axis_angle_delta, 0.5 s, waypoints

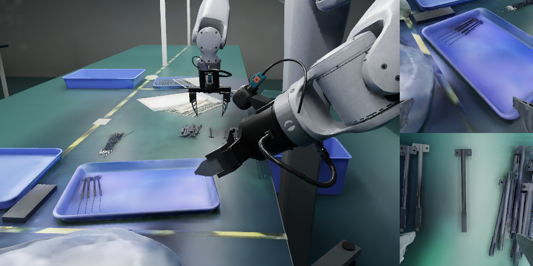R 282 -119 62, 0 0 -100, 100 7 0, 82. L 238 503 162, 69 -40 -61, -47 -88 4, 83. Camera 221 1009 398, 8 -94 -34, -100 -8 -1

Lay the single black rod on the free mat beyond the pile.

right position: -0.4 1.5 -3.3; rotation: -0.02 -0.08 1.00 1.2; gripper: 1.1
